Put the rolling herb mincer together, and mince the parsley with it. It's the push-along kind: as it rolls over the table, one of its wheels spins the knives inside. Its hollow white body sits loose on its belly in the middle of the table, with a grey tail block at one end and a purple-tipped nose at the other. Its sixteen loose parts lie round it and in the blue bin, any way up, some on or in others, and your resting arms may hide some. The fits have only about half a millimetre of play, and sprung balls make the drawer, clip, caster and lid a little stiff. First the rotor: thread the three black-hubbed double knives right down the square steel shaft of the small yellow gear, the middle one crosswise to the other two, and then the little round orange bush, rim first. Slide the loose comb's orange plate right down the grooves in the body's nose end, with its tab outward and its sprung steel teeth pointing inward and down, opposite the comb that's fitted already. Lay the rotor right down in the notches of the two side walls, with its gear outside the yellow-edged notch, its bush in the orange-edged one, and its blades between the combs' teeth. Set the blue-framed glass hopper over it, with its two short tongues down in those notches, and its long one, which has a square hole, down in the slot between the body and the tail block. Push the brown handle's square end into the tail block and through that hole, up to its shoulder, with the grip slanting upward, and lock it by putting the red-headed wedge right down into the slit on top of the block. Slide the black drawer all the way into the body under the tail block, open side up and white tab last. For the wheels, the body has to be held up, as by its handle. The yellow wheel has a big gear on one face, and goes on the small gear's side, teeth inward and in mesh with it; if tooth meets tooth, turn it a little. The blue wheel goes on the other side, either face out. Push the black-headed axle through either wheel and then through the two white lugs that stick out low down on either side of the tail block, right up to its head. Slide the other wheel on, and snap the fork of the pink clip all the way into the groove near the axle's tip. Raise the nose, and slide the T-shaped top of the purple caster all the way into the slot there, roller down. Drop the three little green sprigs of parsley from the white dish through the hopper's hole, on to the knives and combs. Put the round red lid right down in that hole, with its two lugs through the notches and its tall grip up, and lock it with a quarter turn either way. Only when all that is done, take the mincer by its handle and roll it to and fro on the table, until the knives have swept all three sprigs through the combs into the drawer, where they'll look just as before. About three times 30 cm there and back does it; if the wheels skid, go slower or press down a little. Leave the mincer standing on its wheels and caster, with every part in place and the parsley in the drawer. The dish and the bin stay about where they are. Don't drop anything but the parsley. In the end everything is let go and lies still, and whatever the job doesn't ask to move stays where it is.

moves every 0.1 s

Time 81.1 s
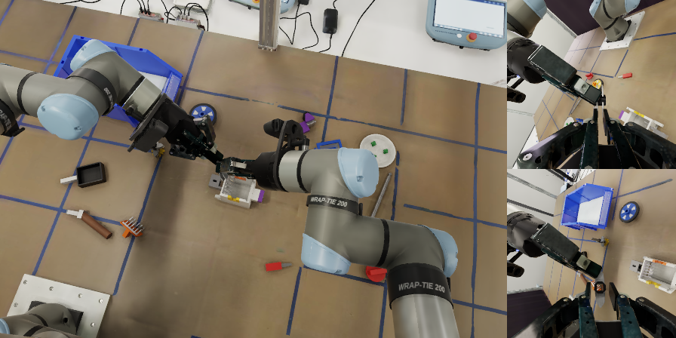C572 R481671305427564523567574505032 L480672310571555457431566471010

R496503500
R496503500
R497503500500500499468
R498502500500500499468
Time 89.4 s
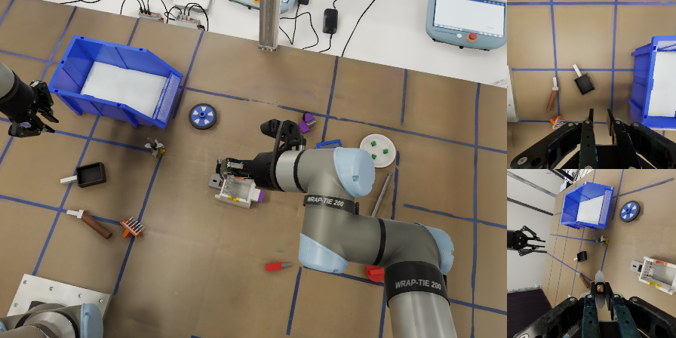C572 R480672305427565523567574505018 L379678334500600500521500598022

L496500500
L498500500
hold
hold
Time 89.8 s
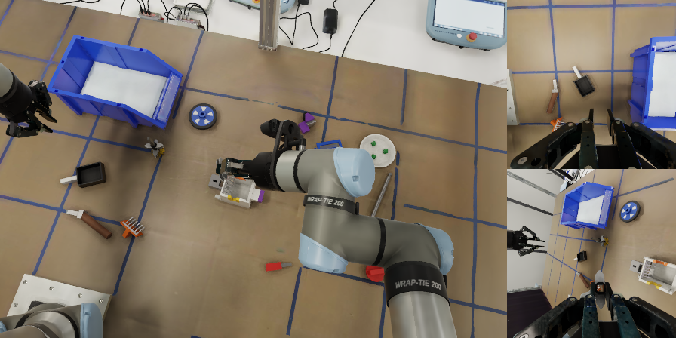C572 R480672305427565523567574505018 L378678334500600501523499597022

R499502502
R496507506499500496490
R492516512498499492490
R486525521497498486490
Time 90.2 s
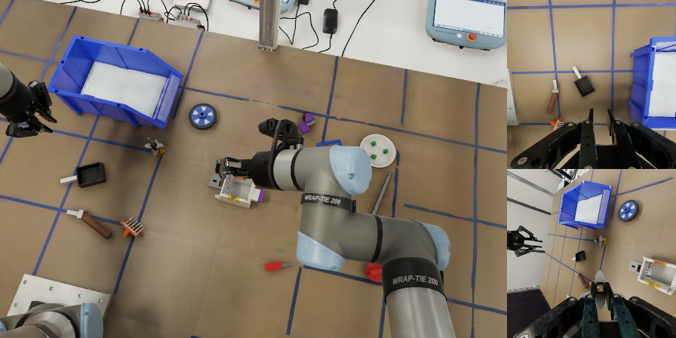C572 R480674306429567522569572505018 L378678334500600501523499597022

R479534531497497480490
R472543540497497475490
R464549548499498470490
R455554555502499467490
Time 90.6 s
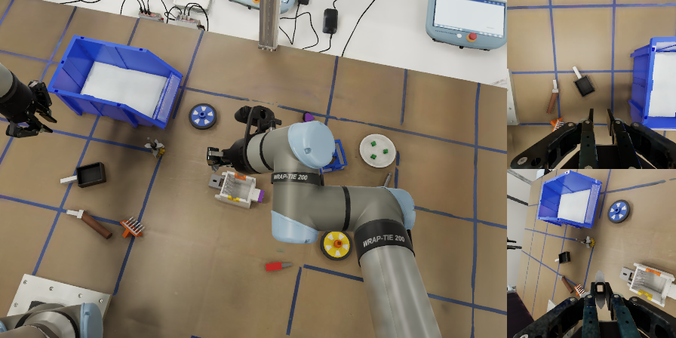C572 R474684314443580518582557505018 L378678334500600501523499597022

R445556560505500465490
R435555563508502465490
R426553562512503466490
R418549558515504468490
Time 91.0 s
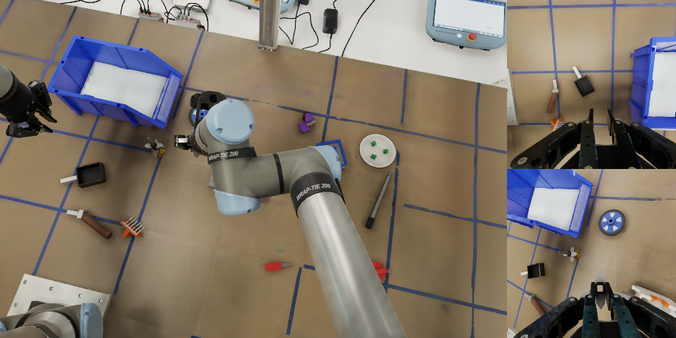C572 R459697329469592523595531506018 L378678334500600501522499597022

R413543551518505471490
R412537542519506475490
R414531532520506479490
R421525523518505483490
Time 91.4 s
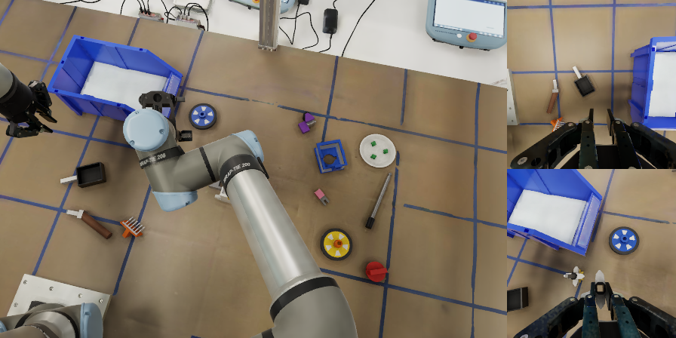C572 R439707340491592538600508505018 L378678334500600501522500597022

R433519515516504487490
R449513509512503491490
R467508505508502495490
R480504503505501497490
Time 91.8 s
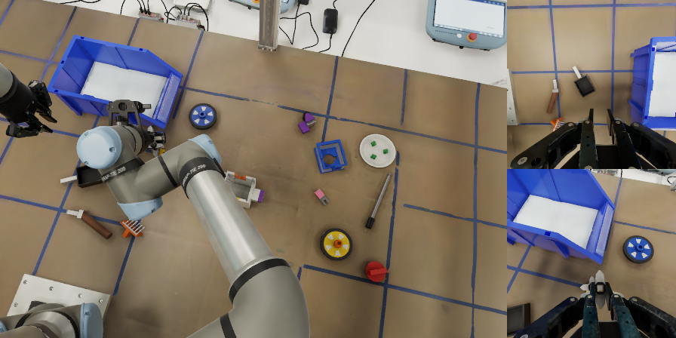C572 R426711342500588547600499502018 L378678334500600501523499597022

R489502502503501499490
R494500501
R497500501
hold
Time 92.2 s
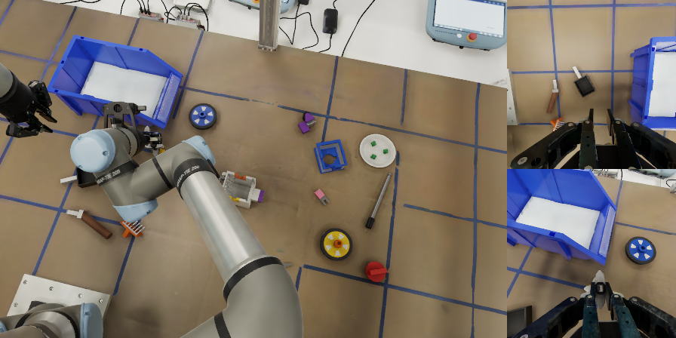C572 R424711342501587549600498502018 L378678334500600501523499597022

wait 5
R500501500
R499502500500500501490
R499503500
R499504500
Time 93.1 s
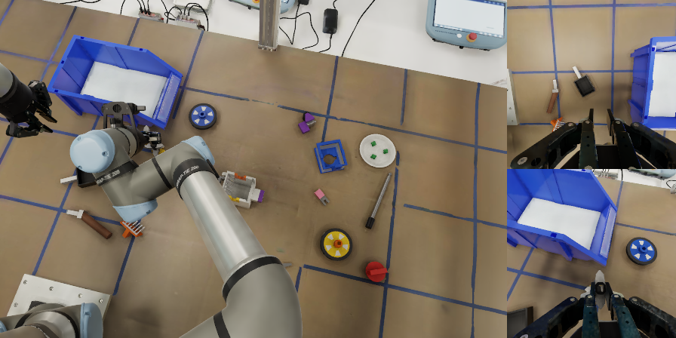C572 R424711343500587550600498502018 L378678334500600501523499597022

R500505500
R501506500
R501506500
R502506500
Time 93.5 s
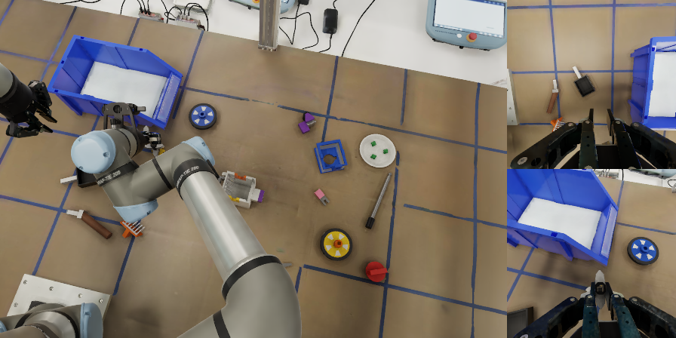C572 R423712343500587550600499502018 L378678334500600501523499597022

R502506500
R502506500
R502506499
R501505499
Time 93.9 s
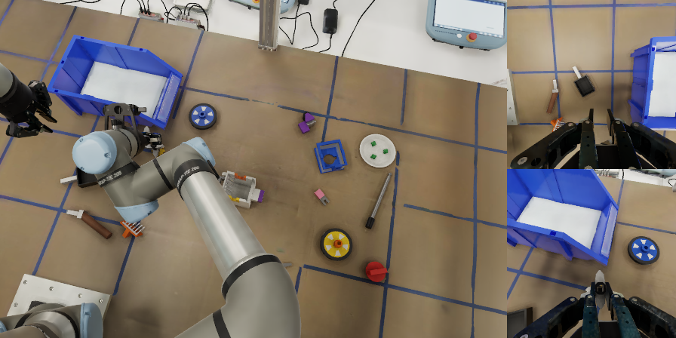C572 R423713343500587550600499502018 L378678334500600501523499597022

R501505499
R501505500
R501505500
R501506500
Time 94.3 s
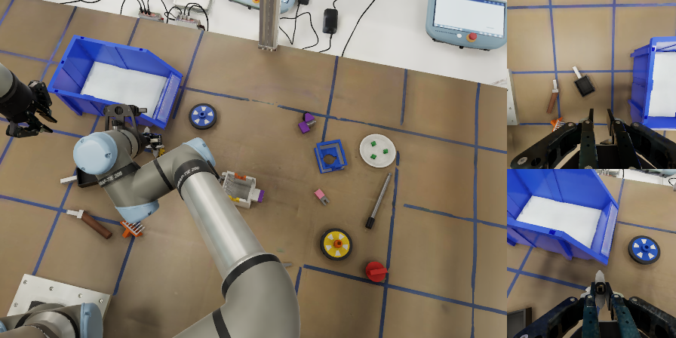C572 R423714343500587550600499502018 L378678334500600501523499597022

R501505499
R501505499
R502505499
R502504499
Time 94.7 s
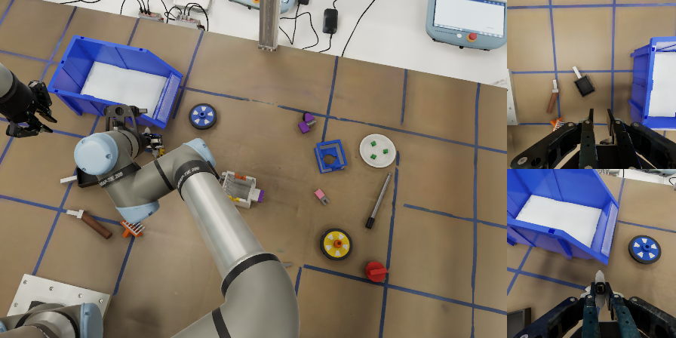C572 R423715343500587550600499502018 L378678334500600501523499597022

R501505499
R501505500
R501504500
R501504500
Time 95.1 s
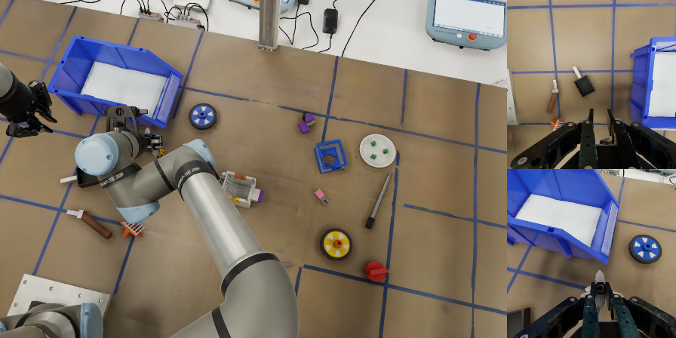C572 R423715343500587550600499502018 L378678334500600501523499597022

R501503500
R501502500
R501502500
R501501499
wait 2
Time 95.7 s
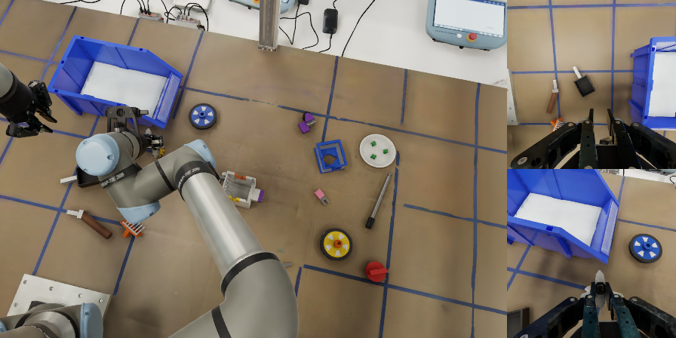C572 R424716343500587549600499502018 L378678334500600501523499597022

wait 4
R500502501
R500506501500500501490
R500508501
R500511500
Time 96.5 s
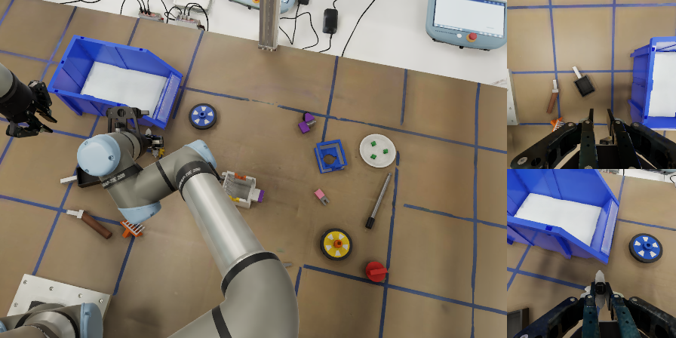C572 R424717343500587550600499502018 L378678334500600501523499597022

R500514500
R500514500
R500512500
R500511500499500500490
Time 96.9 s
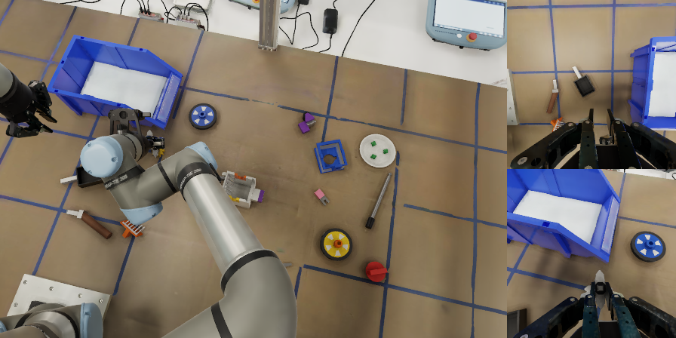C572 R424719343499587549600500502018 L378678334500600501523499597022

R500511499
R500511499
R500510499
R500510500499500501490
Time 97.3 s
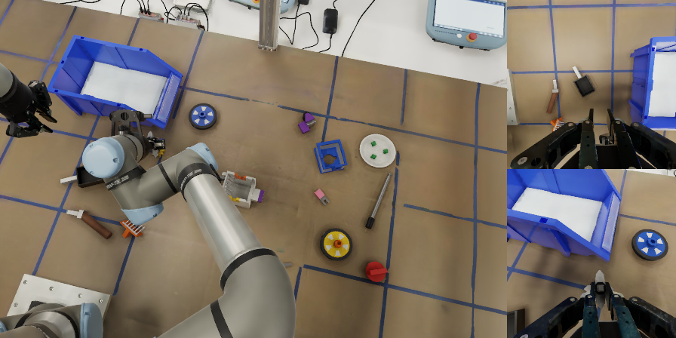C572 R424721343499587549600500502018 L378678334500600501523499597022

R500508500
R501508500
R501507500
R500507500
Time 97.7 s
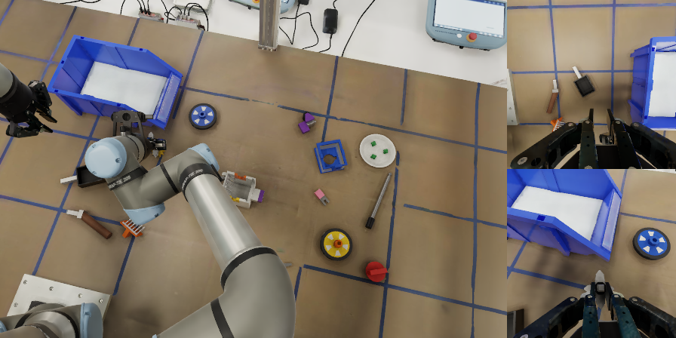C572 R424723343499587549600501502018 L378678334500600501523499597022

R500507500
R500507500
R500507500
R500507500
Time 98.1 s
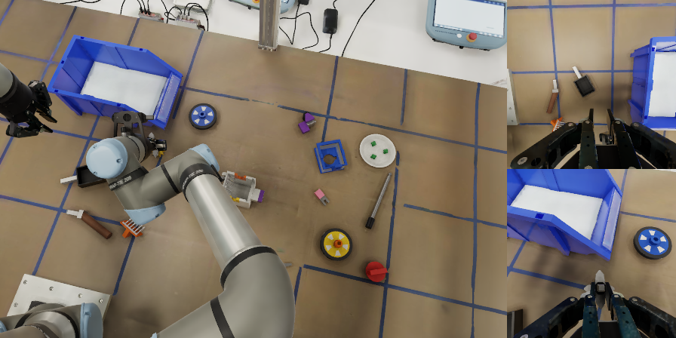C572 R424724343498587549600501502018 L378678334500600501523499597022

R500507500
R500507499
R500507499
R500507499
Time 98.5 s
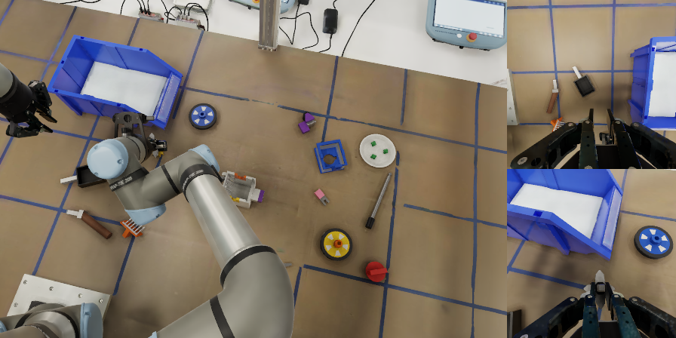C572 R424725343498587549600501502018 L378678334500600501523499597022

R500506500
R500506500
R500506500
R500505500
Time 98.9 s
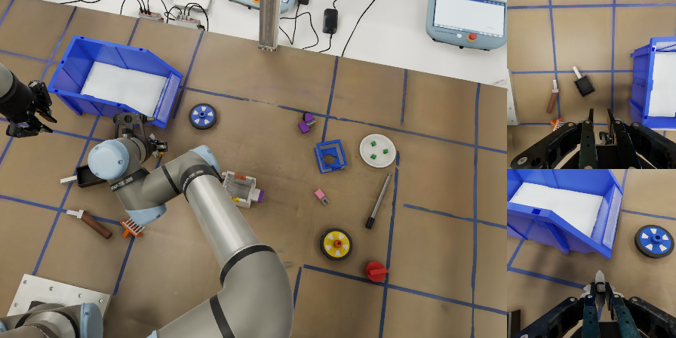C572 R424725343498587549600501502018 L378678334500600501523499597022

R500504500
R500504500
R500503499
R500503500
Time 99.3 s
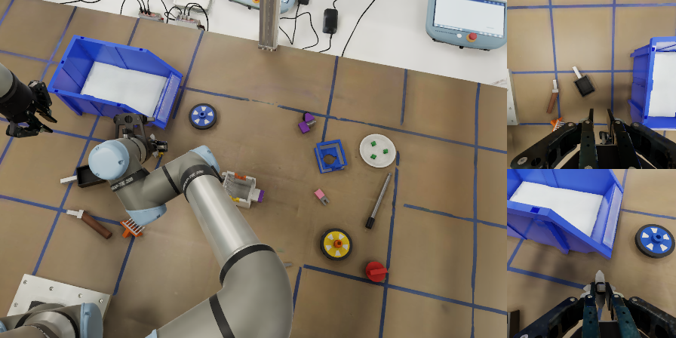C572 R424726343499587549600501502018 L378678334500600501523499597022

hold
hold
hold
hold
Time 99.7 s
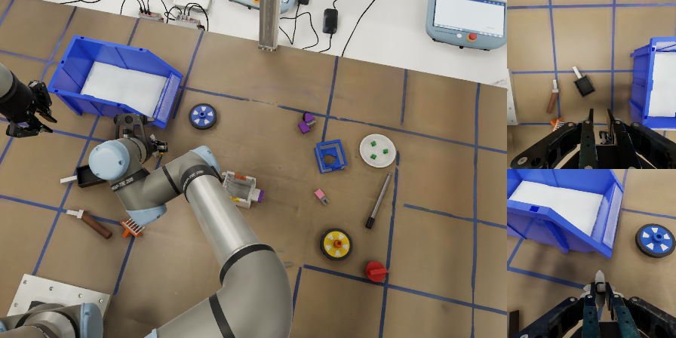C572 R424726343499587548600501502018 L378678334500600501523499597022

R500500500499500500520
R500500500499500500520
R500500500499500500520
R500500500500500500520
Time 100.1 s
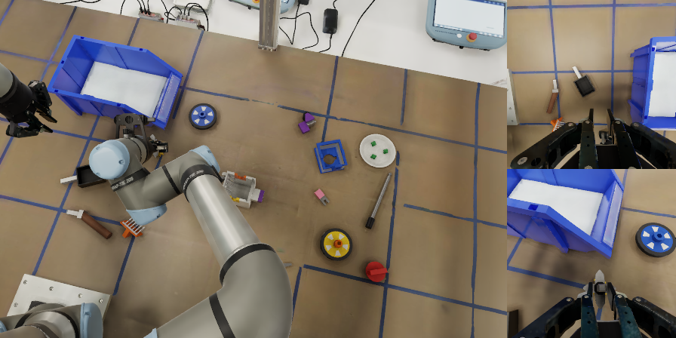C572 R424727343499588548600501502031 L378678334500600501523499597022

R500499500500500500512
R500498500
R500498500
R500498500
R500498500
R500498500
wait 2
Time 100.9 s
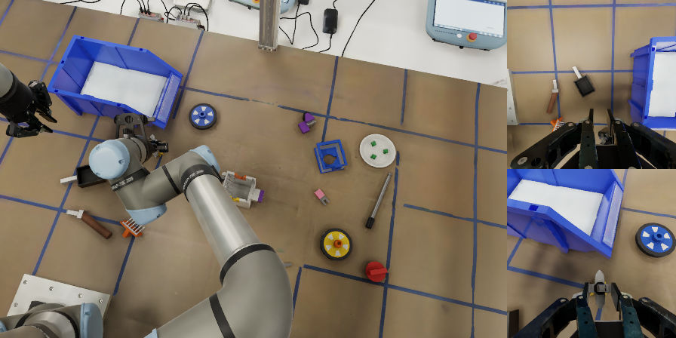C572 R424726343499588548600501502038 L378678334500600501523499597022

R500494497
R500490494
R500488493
R500486490
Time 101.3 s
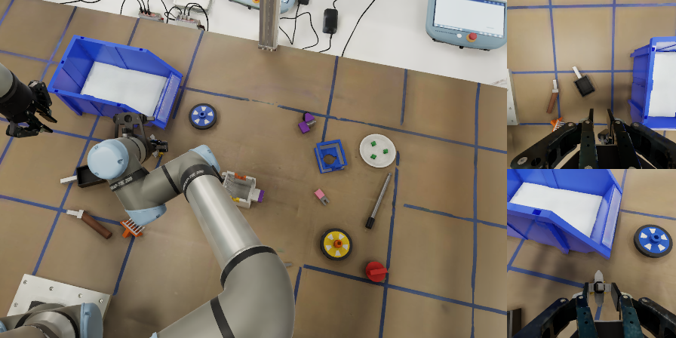C572 R424724342499588548600501502038 L378678334500600501523499597022

R500484489
R500485489
R500484489
R500483488
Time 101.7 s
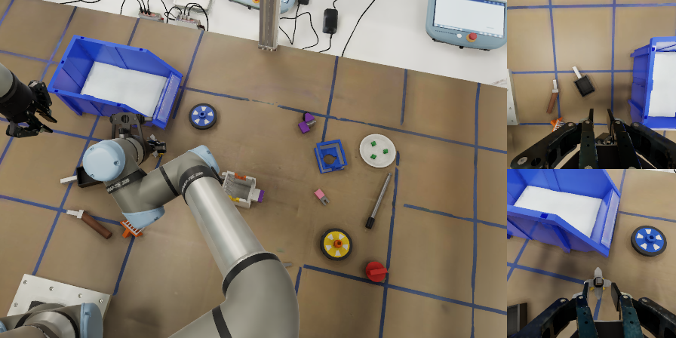C572 R424720340499588548600501502038 L378678334500600501523499597022

R500484489
R500483488
R500483488
R500485489
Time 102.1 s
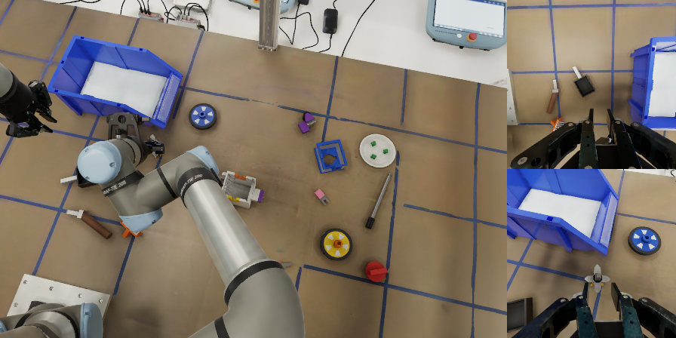C572 R424715337499588548600501502038 L378678334500600501523499597022

R500484489
R499483488
R499484489
R499489491
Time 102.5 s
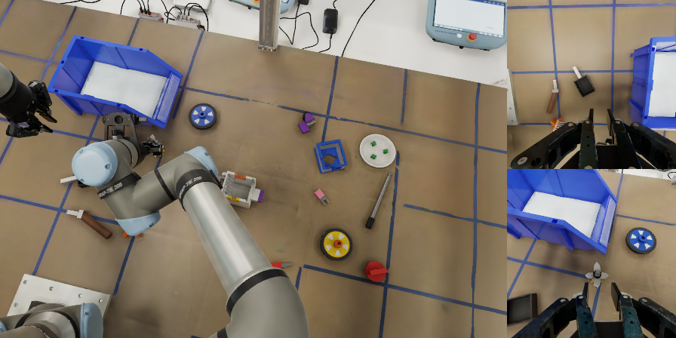C572 R424711335499588548600501502038 L378678334500600501523499597022

R499493494
R500497496
R500500497
R500501498
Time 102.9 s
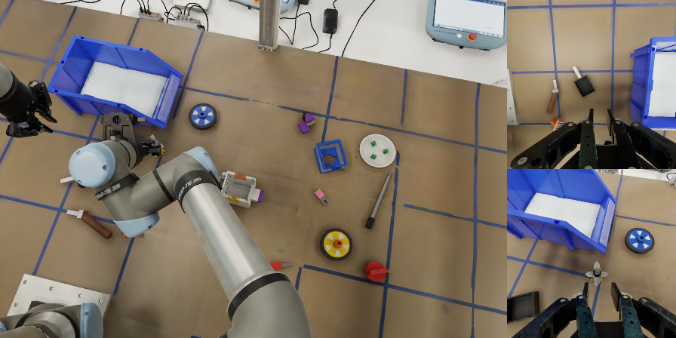C572 R424710334499588548600501502038 L378678334500600501523499597022

R500502498
R499502499
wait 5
R509500502
R535499506498501498500
R574498510495503496500
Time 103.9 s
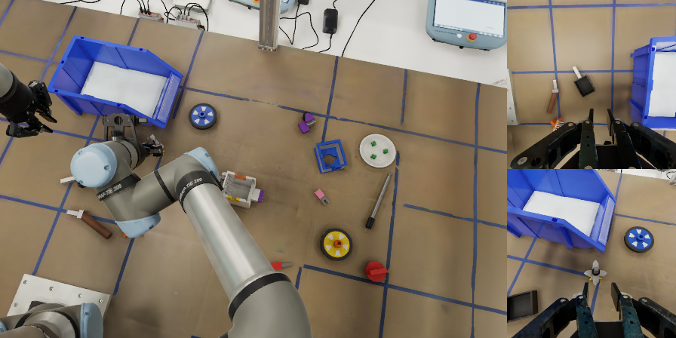C572 R427710334499588547600500501037 L378678334500600501523499597022

R620497510491504494500
R607497508492504495500
R639498500489505494500
R606498497492504496500
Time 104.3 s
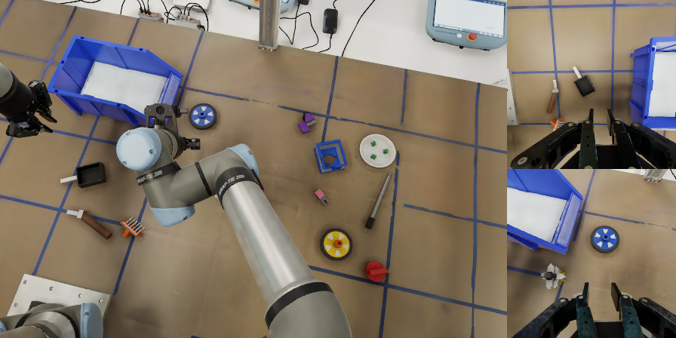C572 R453710336505591541600495498037 L378678334500600501523499597022

R639500484488505496500
R607500485491504497500
R641502467487506497500
R608502471490505498500
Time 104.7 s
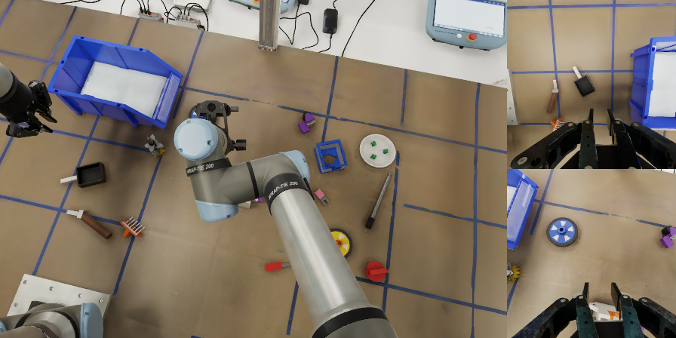C572 R483710333510594532600492495037 L378678334500600501523499597022

R637505449487506499500
R604504457490505500500
R626508434487506501500
R594506446490505501500
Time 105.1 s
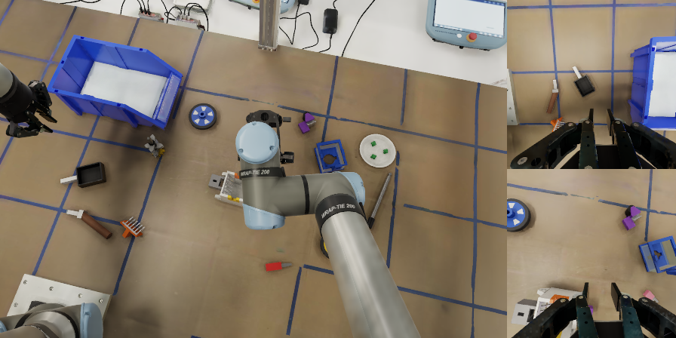C572 R512711322511597522599490491037 L378678334500600501523499597022

R609510422487506503500
R580508438491505503500
R589513416489506505500
R587517401488507507500
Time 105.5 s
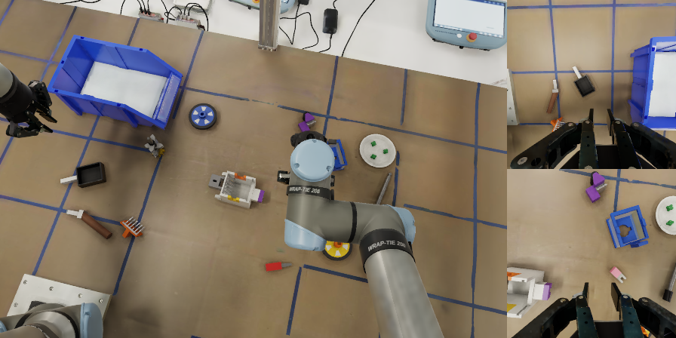C572 R535714305510599513599492487037 L378678334500600501523499597022

R568515417491505506500
R561517410491506507500
R549518413492506507500
R539518418493506507500
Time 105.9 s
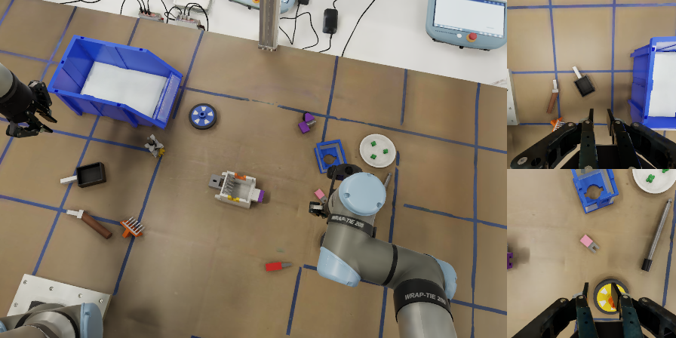C572 R551718284505600504598496483037 L378678334500600501523499597022

R528515434494505506500
R517510455496503505500
R509506473498502503500
R504503486
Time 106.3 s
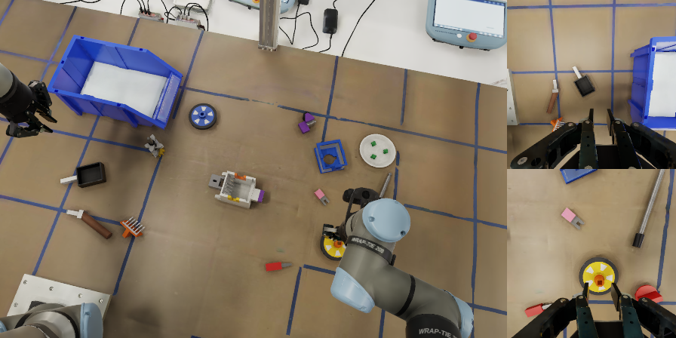C572 R557721272501600500598499480037 L378678334500600501523499597022

R502501493
R501501496
R500500498
hold
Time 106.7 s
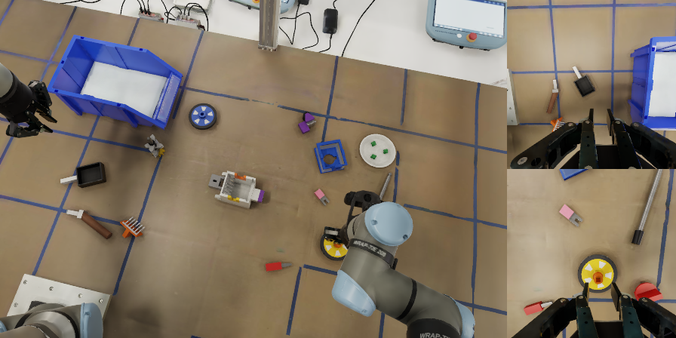C572 R557721270500600500598500479037 L378678334500600501523499597022

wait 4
R500504500
R500508500
R500511500500499500500
R500514500
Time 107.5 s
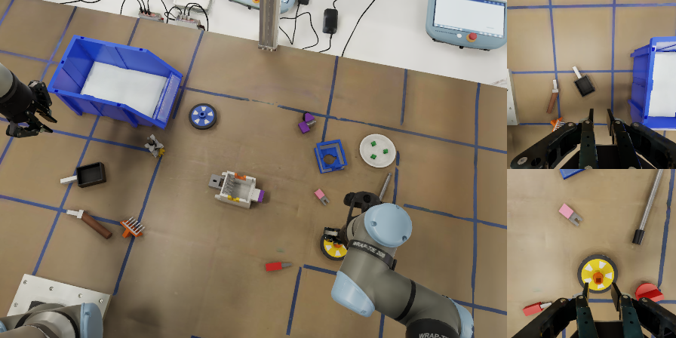C572 R557722270500600500598500479037 L378678334500600501523499597022

R500517500
R500520500
R500517500
R500518500
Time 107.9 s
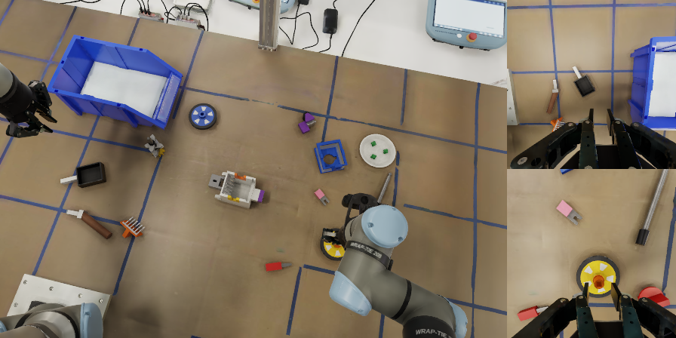C572 R557726270500600500598500480037 L378678334500600501523499597022

R500517500
R500517500
R500514500
R500511500
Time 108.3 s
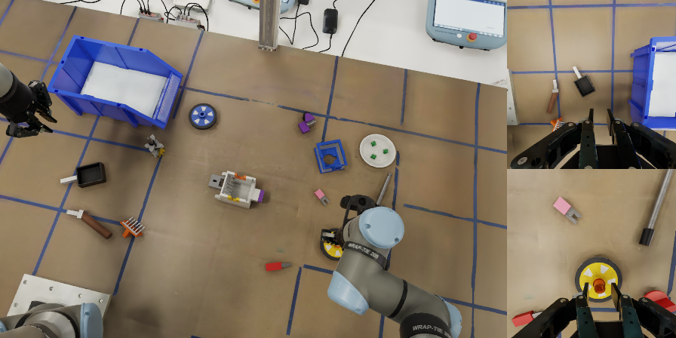C572 R557730270500600500598500480037 L378678334500600501523499597022

R500509500
R500507500
R500505500500500500462
R500504500500500500462
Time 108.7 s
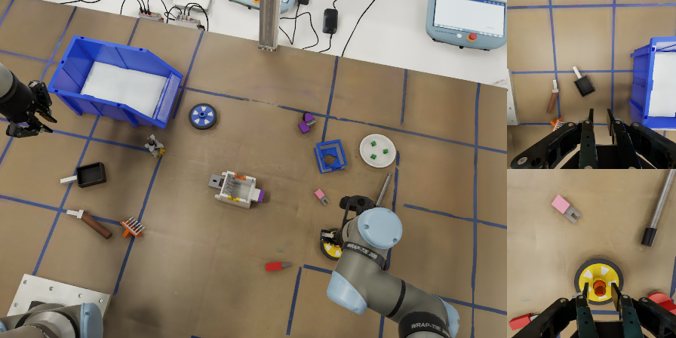C572 R557732270500600500598500480037 L378678334500600501523499597022

R500502500500500500462
hold
R500501500500500500477
R500501500500500500482
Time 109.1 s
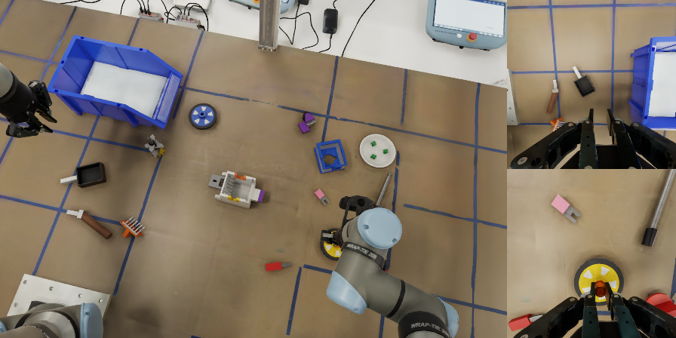C572 R557732270500600500598500480018 L378678334500600501523499597022

R500501499500500500482
R500501499500500500482
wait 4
R500498499
R500496499
R500490499
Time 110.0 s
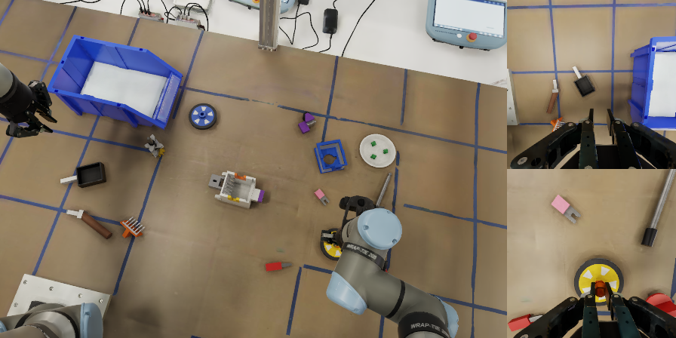C572 R557732270500600500598500480018 L378678334500600501523499597022

R500484499
R500478501
R501475501
R501479501
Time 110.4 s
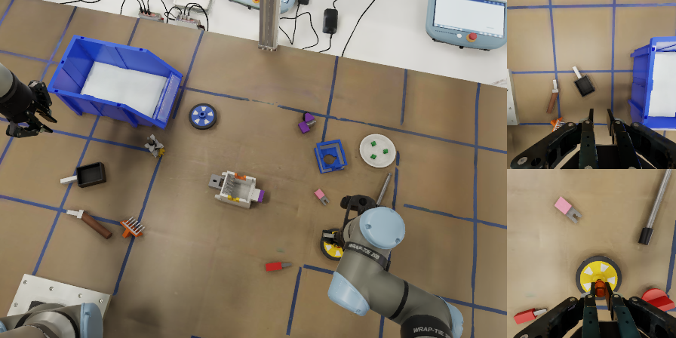C572 R557728270500600500598500480018 L378678334500600501523499597022

R501485501
R501490501
R501494501
R501496501
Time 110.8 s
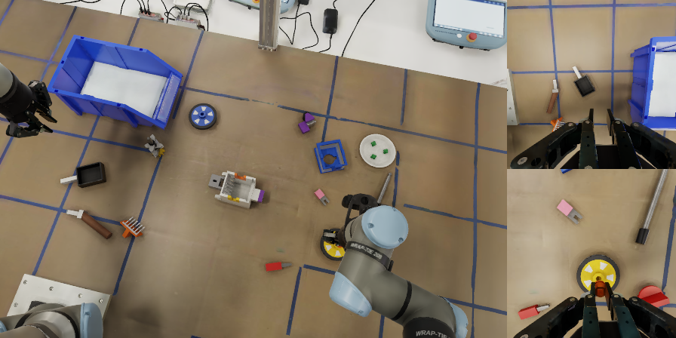C572 R557725270500600500598500480018 L378678334500600501523499597022

R501497501
R500498501
hold
hold
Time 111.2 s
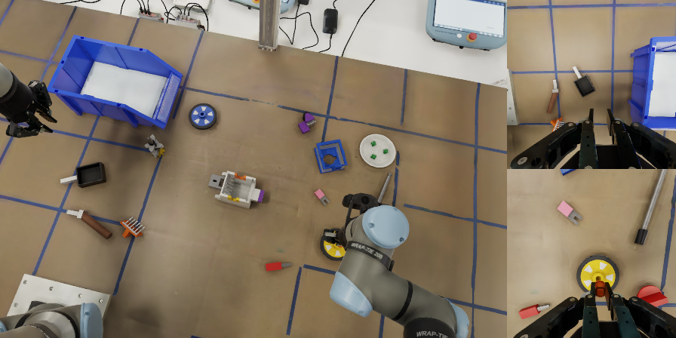C572 R557725270500600500598500480018 L378678334500600501523499597022

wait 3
R499500503
R498497511500499500490
R495493524
R490488539499498500490
R484483556499497500490
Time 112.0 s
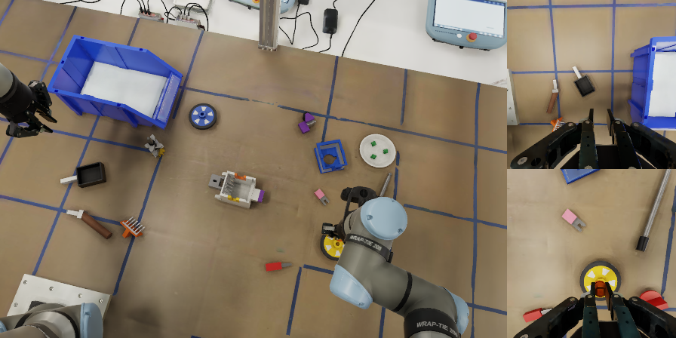C572 R556723275500600501598500481018 L378678334500600501523499597022

R475479572499496500490
R464476586499496501490
R450474597499495501490
R435474606500495501490
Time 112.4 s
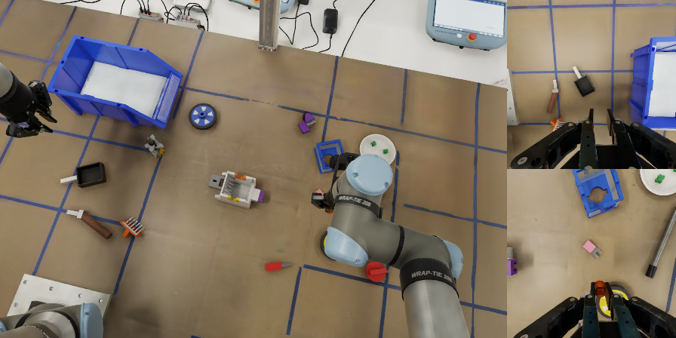C572 R548717295500600500599500484018 L378678334500600501523499597022

R445480583500496500490
R431482585500496500490
R416483586499496500490
R395484591499495500490
